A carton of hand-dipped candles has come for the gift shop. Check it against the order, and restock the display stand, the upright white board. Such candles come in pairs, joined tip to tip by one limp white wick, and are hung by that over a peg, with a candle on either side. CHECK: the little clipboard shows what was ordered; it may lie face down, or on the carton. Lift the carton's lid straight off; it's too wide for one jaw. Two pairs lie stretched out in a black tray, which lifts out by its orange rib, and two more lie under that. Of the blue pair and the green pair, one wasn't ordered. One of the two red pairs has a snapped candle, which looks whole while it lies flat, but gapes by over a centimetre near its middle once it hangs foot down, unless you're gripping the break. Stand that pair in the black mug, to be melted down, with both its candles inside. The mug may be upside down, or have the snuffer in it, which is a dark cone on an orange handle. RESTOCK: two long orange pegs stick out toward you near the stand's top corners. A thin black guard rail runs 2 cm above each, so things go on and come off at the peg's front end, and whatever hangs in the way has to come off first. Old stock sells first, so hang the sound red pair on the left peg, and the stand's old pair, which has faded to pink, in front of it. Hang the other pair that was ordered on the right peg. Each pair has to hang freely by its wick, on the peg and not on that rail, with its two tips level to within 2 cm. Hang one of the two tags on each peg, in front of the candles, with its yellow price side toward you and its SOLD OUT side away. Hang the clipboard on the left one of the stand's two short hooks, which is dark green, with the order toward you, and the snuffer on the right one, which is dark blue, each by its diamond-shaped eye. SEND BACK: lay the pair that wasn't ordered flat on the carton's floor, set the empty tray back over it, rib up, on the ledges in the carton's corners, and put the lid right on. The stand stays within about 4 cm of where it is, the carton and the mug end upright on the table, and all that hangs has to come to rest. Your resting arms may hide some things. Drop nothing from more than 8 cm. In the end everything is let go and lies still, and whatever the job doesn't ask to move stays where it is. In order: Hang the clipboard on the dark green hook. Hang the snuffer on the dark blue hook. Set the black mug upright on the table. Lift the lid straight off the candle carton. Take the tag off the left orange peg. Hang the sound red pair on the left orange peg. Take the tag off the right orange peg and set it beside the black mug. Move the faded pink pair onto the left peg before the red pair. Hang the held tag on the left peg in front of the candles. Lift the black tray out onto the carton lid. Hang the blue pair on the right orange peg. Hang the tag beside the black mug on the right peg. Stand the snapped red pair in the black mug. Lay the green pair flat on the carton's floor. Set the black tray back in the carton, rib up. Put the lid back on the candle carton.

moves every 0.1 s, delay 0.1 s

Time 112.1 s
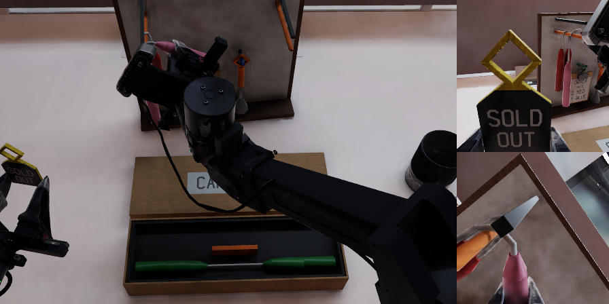C555 R478622384470500595557420518017 L434626330519501598598500481044

R492523497487503536490
R492521497489502533490
R492518498490502531490
R493517499490502528490
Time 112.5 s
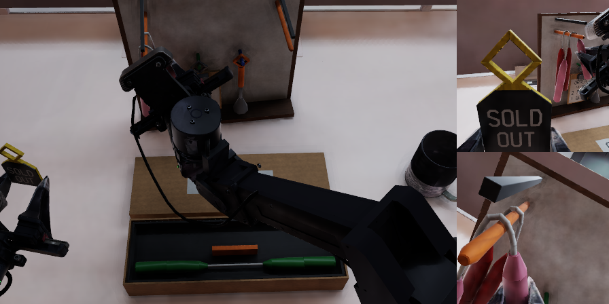C555 R474630382471500596588460527017 L434626330519501598598500481044

R492517499490501527490
R494515499492501521490
R496514499493502515490
R499512500495502507490
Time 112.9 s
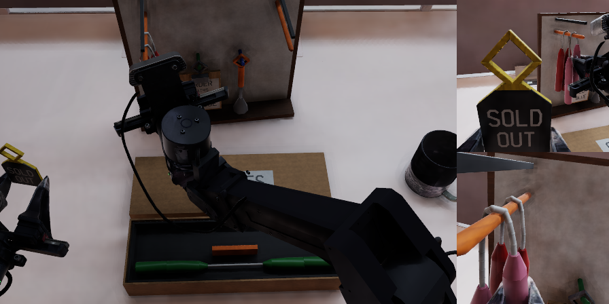C555 R471634382471499596595492529017 L434626330519501598598500481044

R501510500497501502490
R502509500
R501509500
R501509500
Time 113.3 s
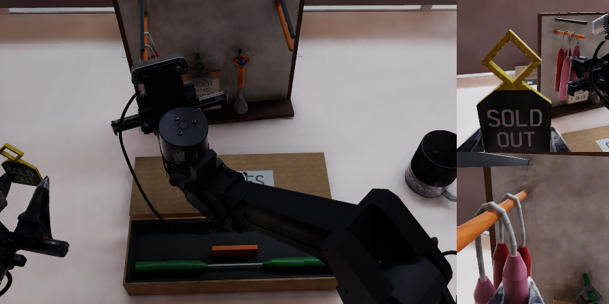C555 R470634382472499596596497528017 L434626330519501598598500481044

R502509500
R501509500
R501507501
R501505501
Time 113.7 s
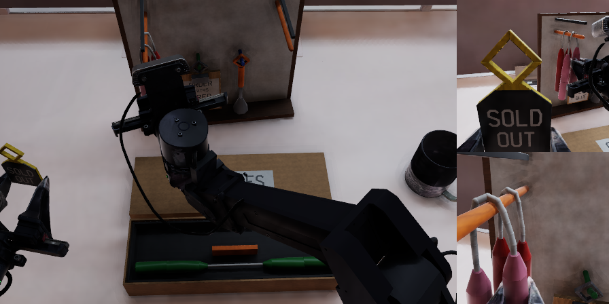C555 R471635382472500596596497528017 L434626330519501598598500481044

R501502500
hold
hold
hold
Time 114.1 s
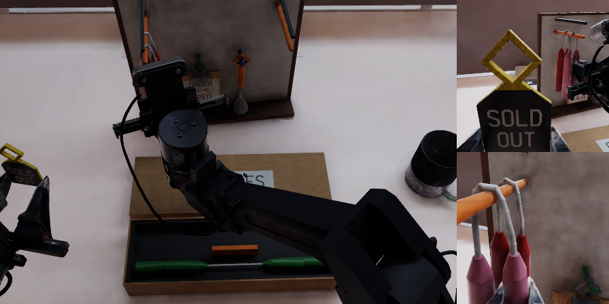C555 R471636382472501596596496528017 L434626330519501598598500481044

hold
hold
hold
hold
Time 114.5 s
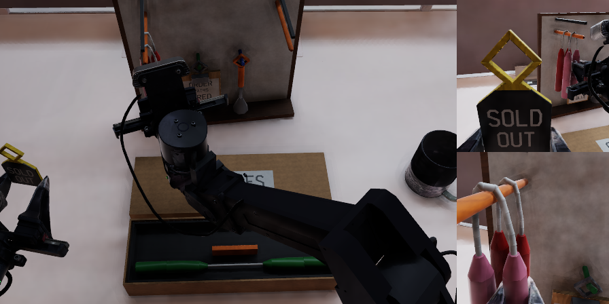C555 R471636382472501596596496528017 L434626330519501598598500481044

hold
hold
hold
hold
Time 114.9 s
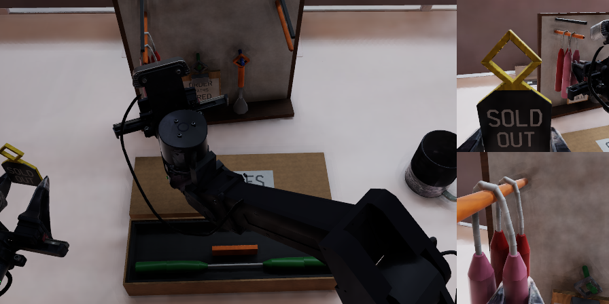C555 R471637382472501596596496528017 L434626330519501598598500481044

R500500500500500500514
R500500500500500500512
R500499500500500500510
hold
hold
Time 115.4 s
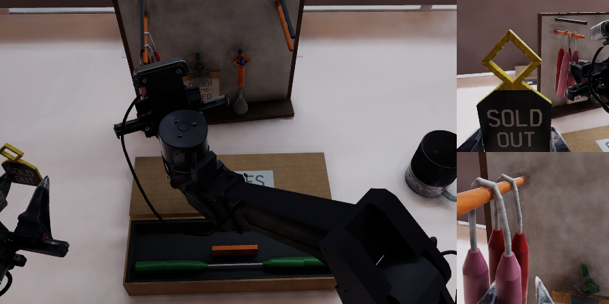C555 R471637382473502596596496527028 L434626330519501598598500481044

hold
R500499496
R501498492
R504497481 L506500501500504500490
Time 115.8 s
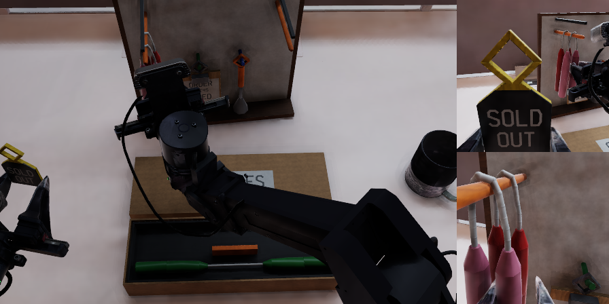C555 R471638381473503596596495528028 L434626330519501598598500481044

R506494472 L512500501500508500490
R509492469502496503500 L527499502500516500490
R513491470503492503500 L538497503501522500490
R518488473503483504500 L551497503502530500490
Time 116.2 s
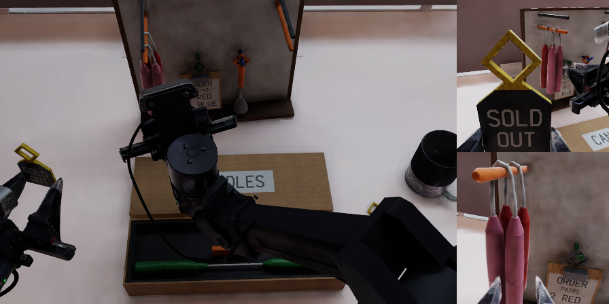C555 R475638371470503595595495530028 L440627331532503595595499468044

R521487474503476505500 L558497503502534500490
R526484470504468506500 L561495502503536500490
R529484465504463506500 L561495501504537500490
R529483461504459505500 L560496500504537500490
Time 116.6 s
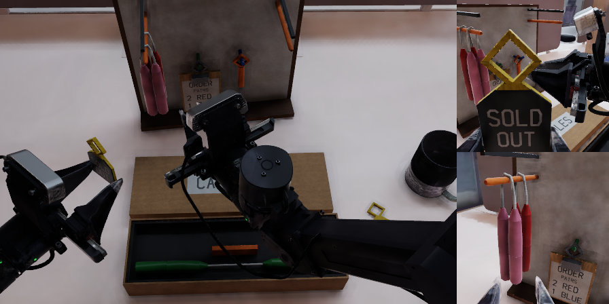C555 R486635361442500582582499558028 L461628333568503573573498432044

R529484459503458503500 L560496499503536499490
R530486457502458501500 L559497499503536499490
R530489455502458500500 L558499498502536500490
R527492458501462498500 L550499498501532500490
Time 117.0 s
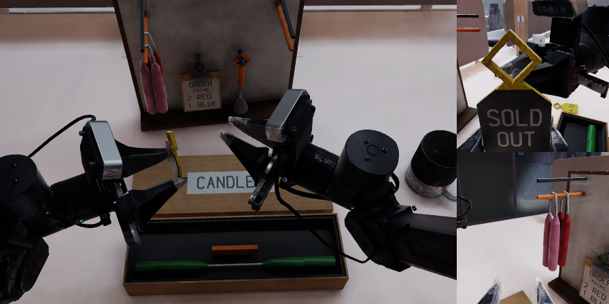C555 R498629348410495544544500590028 L483628334594501535535499406044

R525493463500466497500 L544500497501529500490
R517495473500475497500 L531502497500521500490
R512498481499483498500 L521502497499514500490
R506500489499491499500 L509501498499507500490
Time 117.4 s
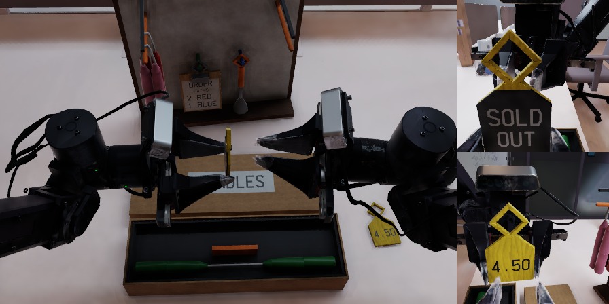C555 R507626337400497508508498600028 L498628334600500503503501400044

R502501495499496499500 L503500498499503500490
L501500498
hold
hold
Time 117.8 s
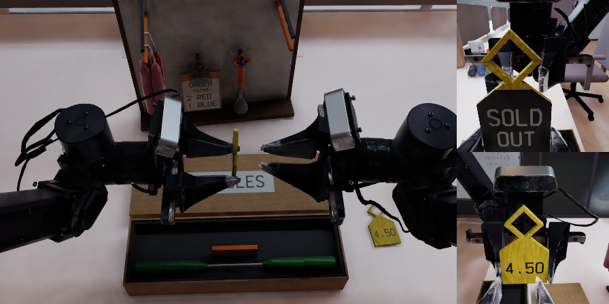C555 R508626335400498503503500600028 L500628334600500499499500400044

hold
hold
hold
hold
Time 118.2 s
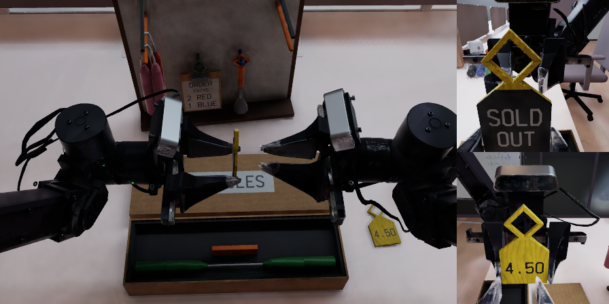C555 R507626335400498502502500600028 L500628334600500499499500400044

hold
R498500501500500501540
R497499501500500501540
R493499502500498502528
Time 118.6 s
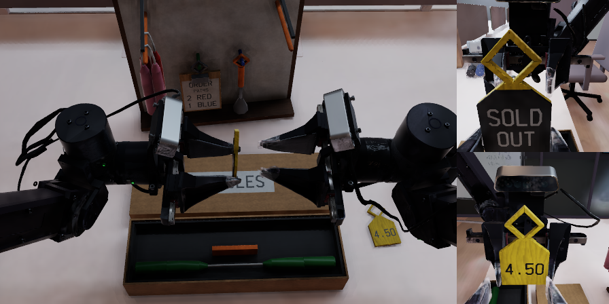C555 R507626335400498502502499600052 L500628334600500499499500400044

R490500504500497503508
R487500503499497503500
R486499501499498502500
R485498501
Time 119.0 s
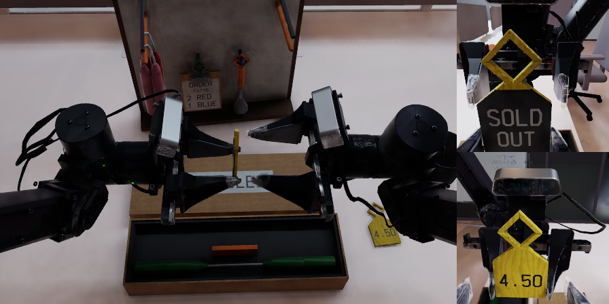C555 R503626336400495498498499600069 L500628334600500499499500400044

R485499502500500501500
R488501503
R491502503
R495501503
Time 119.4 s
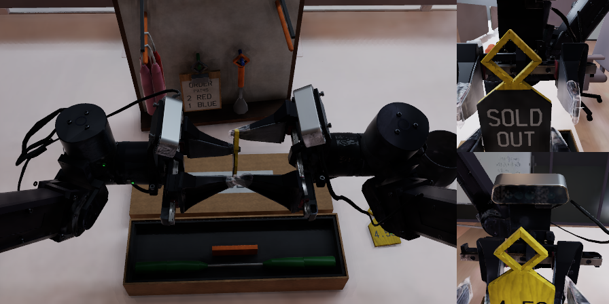C555 R498625335400494496496499600069 L500628334600500499499500400044

R498501503
R500502503
R500502503
R500501503
R500501502
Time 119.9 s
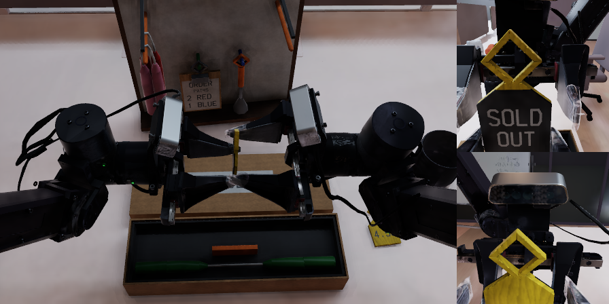C555 R497625336400494496496500600069 L500628334600500499499500400044

hold
hold
hold
hold
R500500500500500500460
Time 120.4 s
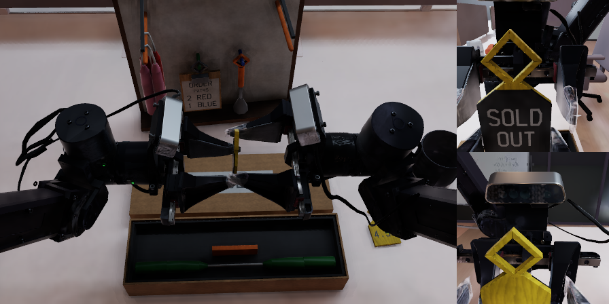C555 R497625336400494497497500600069 L500628334600500499499500400044

R500500500500500500460
R500500500500500500460
R500500500500500500460
R500500500500500500460
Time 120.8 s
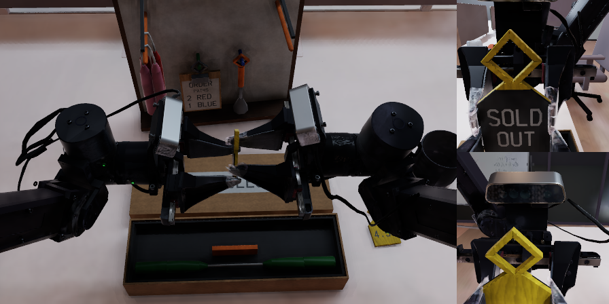C555 R497625336400494497497500600043 L500628334600500499499500400044

R500500500500500500460
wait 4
L500500500500500500522
L500500500500500500522
L500500500500500500518
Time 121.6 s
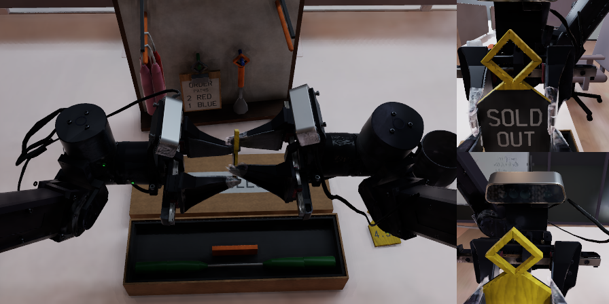C555 R497625336400494497497500600043 L500628334600500499499500400053

hold
hold
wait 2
L495500500
L491500500
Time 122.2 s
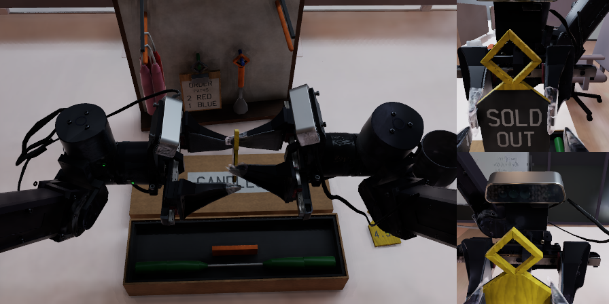C555 R497625336400494497497500600043 L500628334600500498498500400064

R501500500 L479500501
R502500500 L470499500
R508501500 L466499499500497500500
R514501499 L467499497500494501500
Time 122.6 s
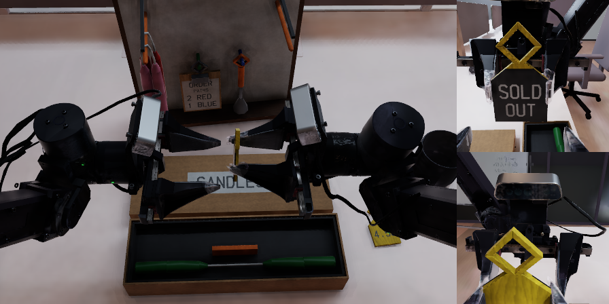C555 R498625337400494497497500600043 L491629335600501499499499400064

R512501501500503501490 L468498497499486501500
R507500503499506502490 L467499497498480502500
R494499508499515504490 L462499499497473503500
R484497514499522506490 L457500500496468503500
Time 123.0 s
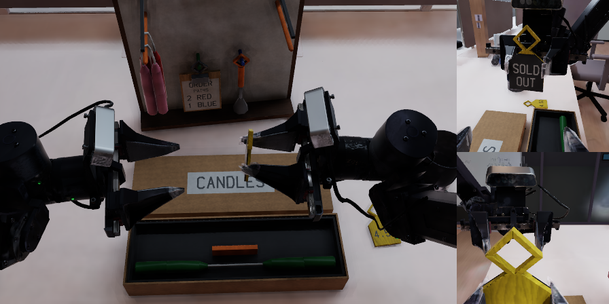C555 R501627337400493501501500600043 L481628333599502514514497401064

R474497519499529507490 L454501500495466504500
R472497522498535507490 L452501500494466505500
R472496524498538505490 L451502500494466506500
R474496526498538503490 L451505499493466506500
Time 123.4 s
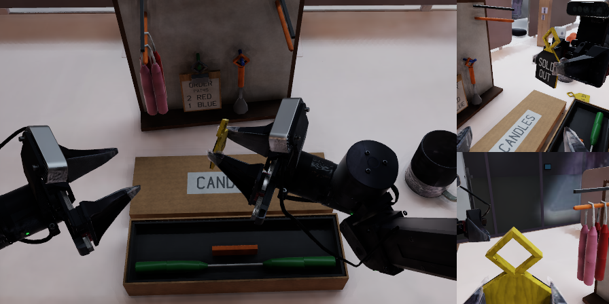C555 R491628344409487540539507592043 L462626332582509557557495418064

R475498526497539499490 L451506499493466507500
R476501526495539497490 L450506498493466507500
R476504525494538495490 L454506498493469507500
R477505524494538493490 L458507498493472507500
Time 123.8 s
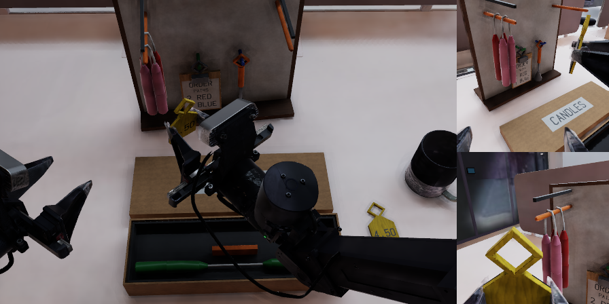C555 R480626352438489578577509563043 L445625331551518584586496449064

R479505524495535492490 L469506499494480505500
R481505523495532491490 L478502499497486504500
R487505523495525492490 L489501500499493502500
R491504520496518494490 L494499501500497501500
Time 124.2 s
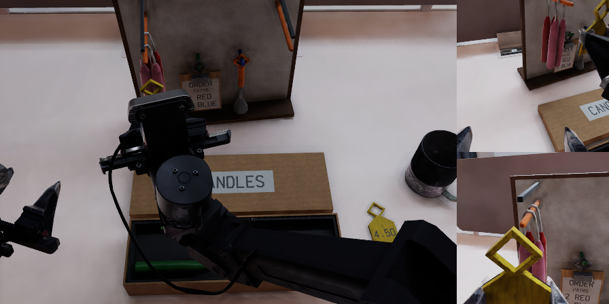C555 R471627361476498597597504524043 L435627330529526592596499471064

R495502516498510496490 L498499501
R497501511499504498490
R498499505
R499497502
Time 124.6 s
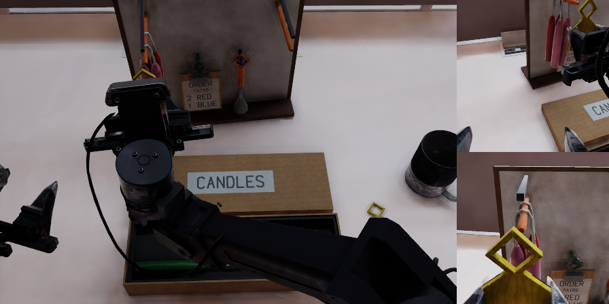C555 R469629366488501599599500512043 L435627330527527592596499472064

R499498500
R499498500
R498498500
R498498500
R499498500
hold
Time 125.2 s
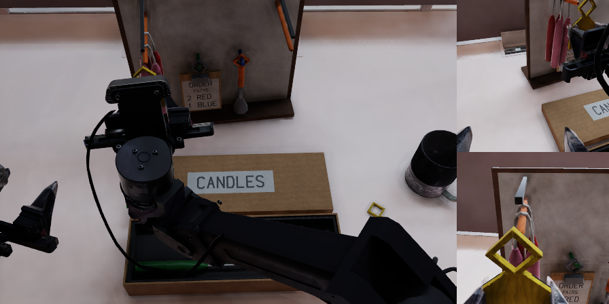C555 R469628366489501599599500511043 L435627330527527592596499472064

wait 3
R500500502
R500500504
R499499507
R499500509
R499501510
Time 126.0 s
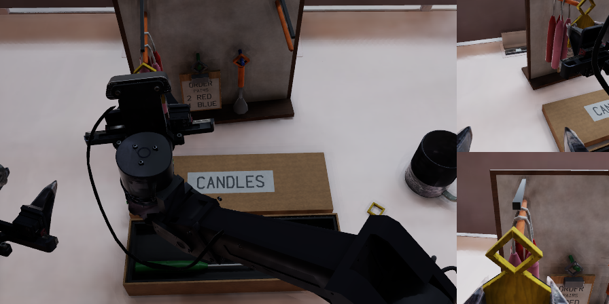C555 R469628368489501599599500511043 L434627330527526593596499472064

R498502511
R498502511
R498502511
R498502510
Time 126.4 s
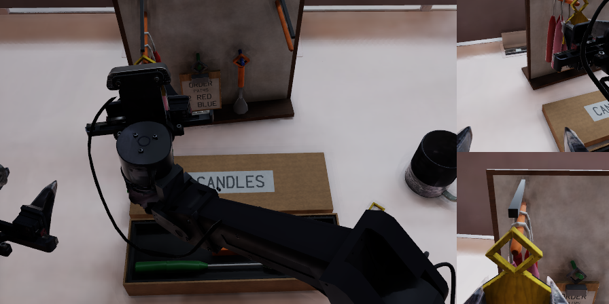C555 R469628372489501599599500511043 L434627330527526593596499472064

R498503509
R498505505
R499506502
R499504501
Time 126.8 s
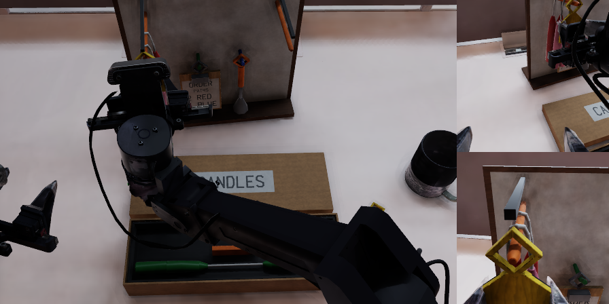C555 R468629375489502599599499511043 L434627330527526593596499472064

hold
hold
hold
R500500500500500500520
R499500500500500500520
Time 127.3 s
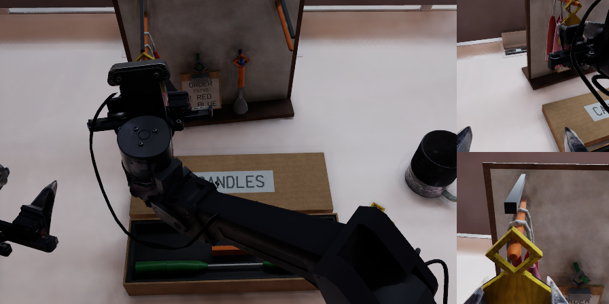C555 R468630375489502599599499511044 L434627330527526593596499472064

R499500500500500500517
hold
hold
hold
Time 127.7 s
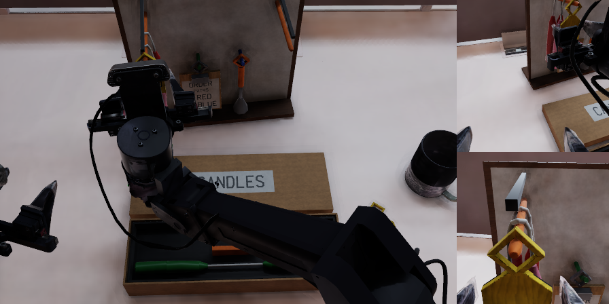C555 R468630375489502599599499511062 L434627330527526593596499472064

hold
R501500496
R501500492
R502499482
R504493473
R508495469498499502500
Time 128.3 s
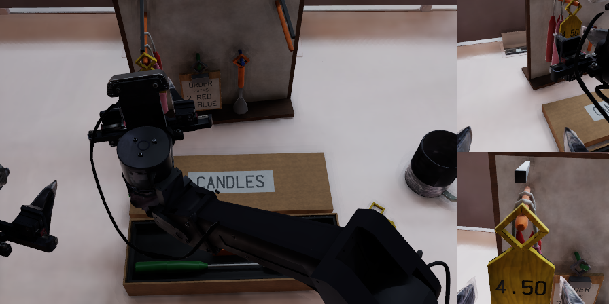C555 R468632371488503599599498512062 L434627330527526593596499472064

R512500468495498501500
R519512468488497500500
R523521467482495499500
R527531460474495498500
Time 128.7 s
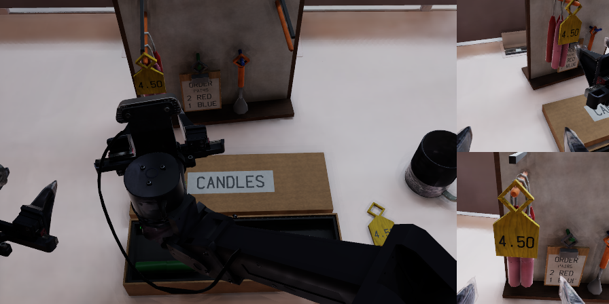C555 R473634358484513598599498516062 L434627330527526593596499472064

R530537454469495498500
R533541450465498497500
R534543450464501497500
R535542450464506495500
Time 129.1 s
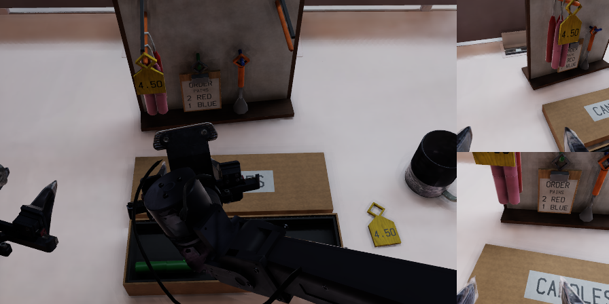C555 R484646342480549585598503522062 L434627330527526593596499472064

R536542450464509493500
R533535456468511493500
R530528461473511493500
R522519472481509495500
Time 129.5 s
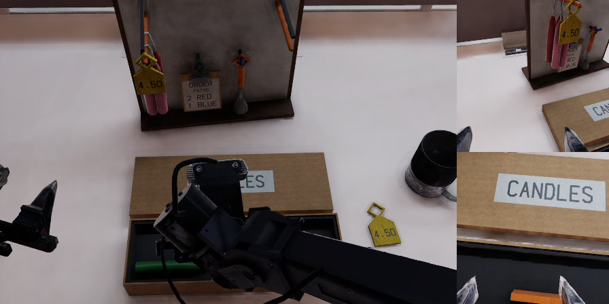C555 R495659325491581558599504510062 L434627330527526593596499472064

R517516480487507495500
R510509490493504497500
R506504496497502498500
R504502499
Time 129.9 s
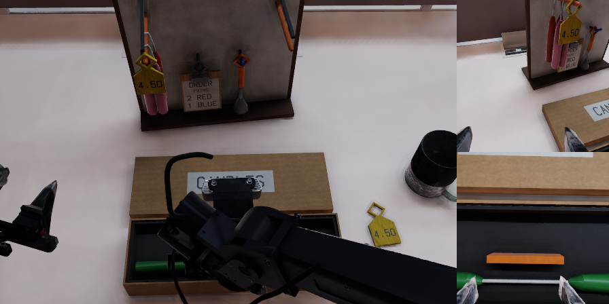C555 R499663319497589546600501503062 L434627330527526593596499472064

R504502500
R504502500
R504501500
R503501500
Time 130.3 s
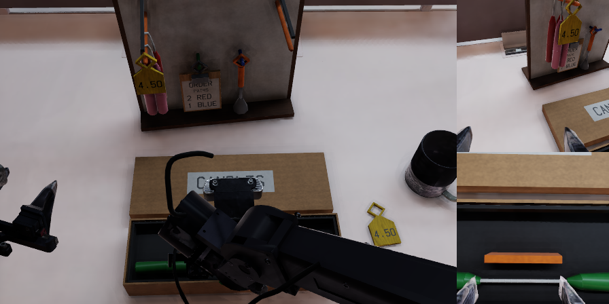C555 R499663319498589546600501503062 L434627330527526593596499472064

hold
hold
hold
R500503502500500499523
R499505504500500500523
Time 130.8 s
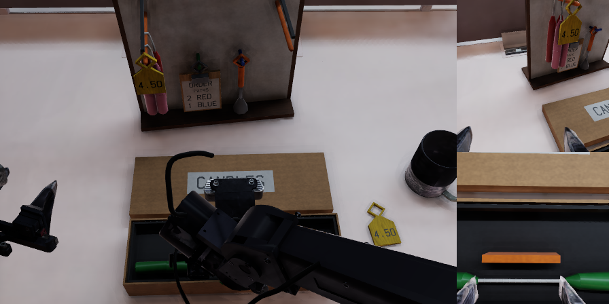C555 R500663319498589546600501503062 L434627330527526593596499472064

R499510508501500500512
R497513511
R497515511
R497514509501500500500
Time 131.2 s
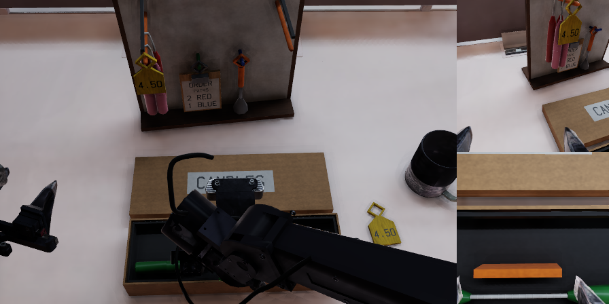C555 R500668321499589546600500501084 L434627330527526593596499472064

R497512507
R498511505
R498508504
R498505503
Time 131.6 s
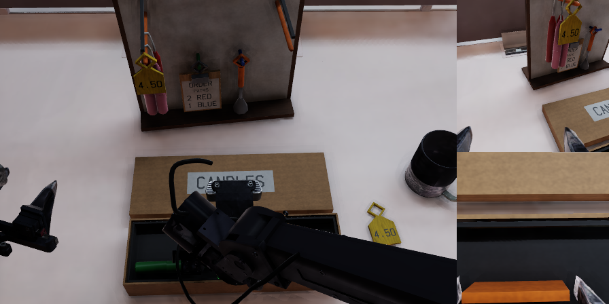C555 R500672323500589546600500501084 L434627330527526593596499472064

R498502501
hold
hold
hold
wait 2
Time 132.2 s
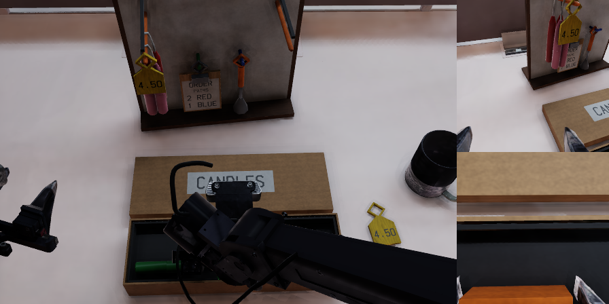C555 R500673324500589546600500501084 L434627330527526593596499472064

hold
hold
R500500500500500500460
R500500500499500500460
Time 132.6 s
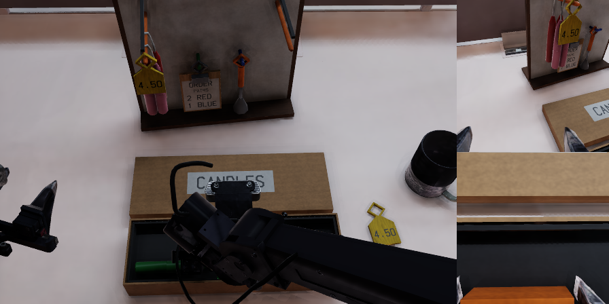C555 R500673324499589546600500501084 L434627330527526593596499472064

R500500500499500500460
R500500500499500500460
R500501500499500500460
R500501500500500500460
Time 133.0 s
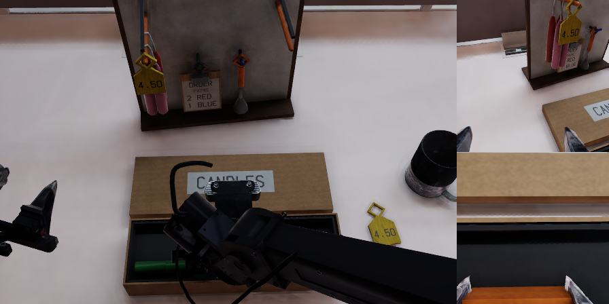C555 R500673324499589546600500501070 L434627330527526593596499472064

R501497499
R501494499
R501487499
R501479499
R500474504
R500473506
